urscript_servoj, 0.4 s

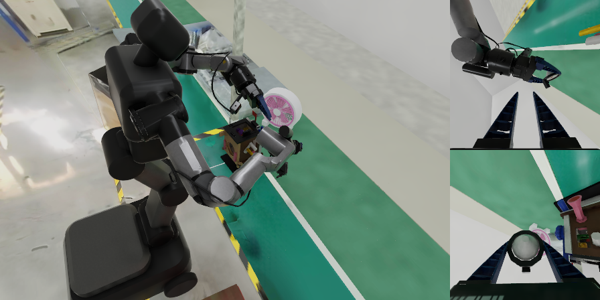R joints -16 -61 5 -106 -71 55 56, 480 -258 227, 60 40 -69, -72 65 -24, 72. L joints -64 31 -43 -95 -95 -43 46, 416 -183 356, 12 -91 -39, 33 41 -85, 30. Camera -130 -892 1081, 31 62 -73, 90 -43 1
servoj([-0.2836, -1.0629, 0.0926, -1.8562, -1.2430, 0.9596, 0.9761]) # right
rq_move(74) # right
servoj([-1.1176, 0.5345, -0.7560, -1.6652, -1.6624, -0.7576, 0.8055]) # left
rq_move(179) # left

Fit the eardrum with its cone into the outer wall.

servoj([0.0207, -0.9328, -0.1818, -2.0887, -1.2579, 0.8578, 1.3539]) # right
rq_move(178) # right
servoj([-1.2309, 0.3887, -0.7855, -1.4268, -1.6397, -0.7598, 0.9566]) # left
